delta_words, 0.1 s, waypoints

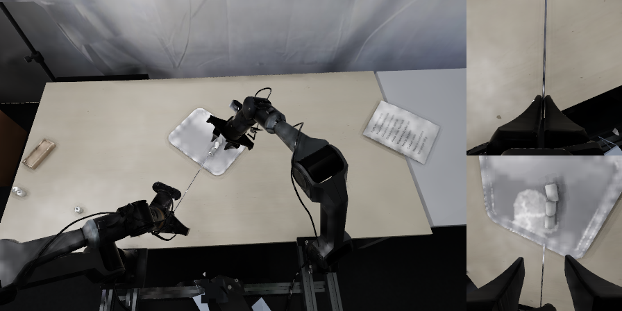R -39 804 463, -48 88 4, 81 46 -36, 44. L -185 817 209, 8 97 23, 92 1 -40, 2. Camera 925, 0 89 46, 100 0 0

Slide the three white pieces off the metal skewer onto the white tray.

R right 1 down 1 near 1 open 1 L left 1 down 2 away 7 ccw 1 close 2
